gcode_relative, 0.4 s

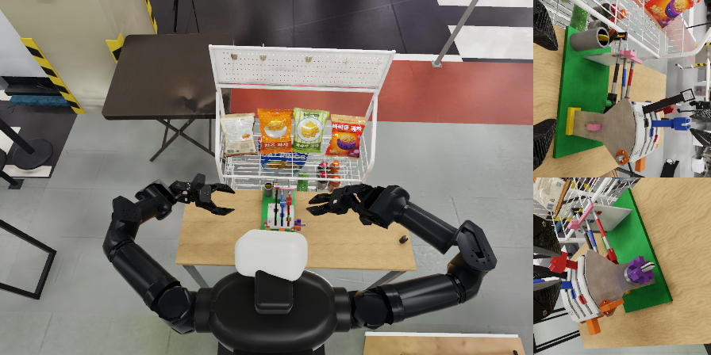R 412 -156 234, 20 67 -71, -92 39 11, 28. L 475 141 138, 5 -88 -47, -100 -5 0, 80. Camera -112 20 1347, 50 -1 -86, 0 -100 1

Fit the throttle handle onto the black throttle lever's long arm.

T1 G91 G1 X-9.0 Y-38.3 Z-17.5 A-0.6 B0.0 C-9.6 S26.8
T2 G91 G1 X0.0 Y0.0 Z0.0 A0.0 B0.0 C0.0 S80.1
